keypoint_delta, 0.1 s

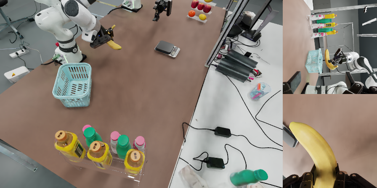R -171 619 865, 32 80 51, -87 47 -18, 37. L 140 606 1205, -42 0 -91, -8 -100 4, 87. Camera 881, 5 81 58, 100 -7 0

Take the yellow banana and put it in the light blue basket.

R485497488464526482525491495 L500500500500495500500504500
